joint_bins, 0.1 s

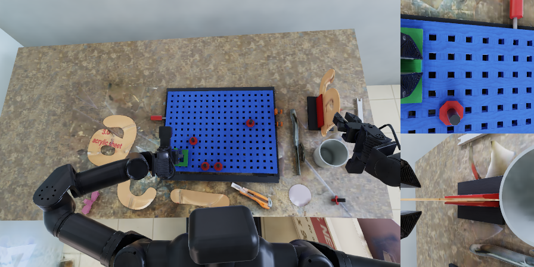R joints 77 -81 -87 -115 69 -46 29, 474 -474 215, 71 -5 -70, 7 100 0, 30. L joints 82 112 63 -134 135 14 64, 377 202 60, 36 -1 -93, -3 -100 0, 16. Camera 145 -14 1127, 28 9 -95, 1 -100 -9

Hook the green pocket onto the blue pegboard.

128 128 128 128 128 128 128 73 128 128 128 128 127 128 128 0
